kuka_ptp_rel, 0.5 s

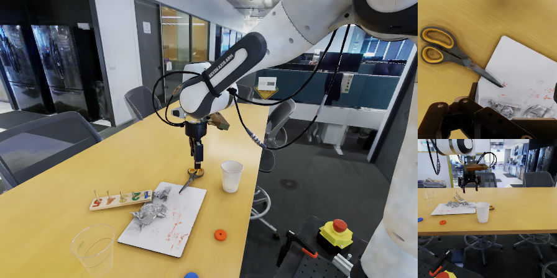R joints -12 12 12 -121 -3 133 -53, 575 -7 147, 0 0 -100, -81 58 0, 87. Camera 115 451 547, 59 -68 -42, -74 -67 3

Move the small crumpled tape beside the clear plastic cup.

PTP_REL {A1 2.44, A2 7.39, A3 1.56, A4 5.62, A5 -2.77, A6 1.43, A7 -3.28}
GRIP(87.3)
